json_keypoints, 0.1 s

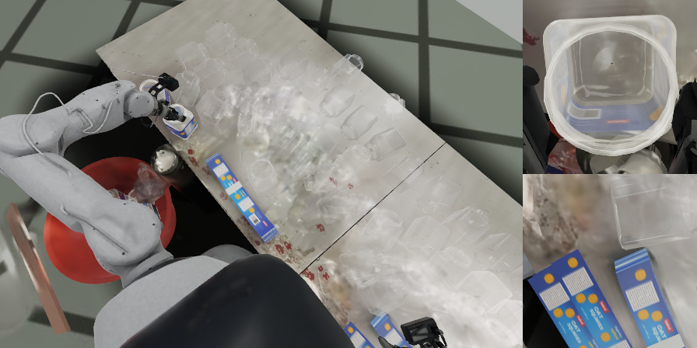R 349 -309 229, 24 52 -82, 91 -41 0, 120. L 265 696 119, 44 12 -89, 29 -96 2, 80. Camera 169 42 997, 21 26 -94, 77 -64 0
{"right": {"points": [320.7, -371.7, 327.9, 285.6, -280.7, 229.0, 412.9, -338.2, 229.6]}, "left": {"points": [212.1, 681.2, 225.8, 279.8, 648.0, 120.0, 250.4, 743.6, 118.4]}}

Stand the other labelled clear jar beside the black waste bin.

{"right": {"points": [320.5, -371.4, 328.0, 285.4, -280.3, 229.1, 413.0, -338.3, 229.7]}, "left": {"points": [212.0, 680.8, 225.3, 285.5, 629.4, 119.6, 244.6, 762.1, 117.9]}}
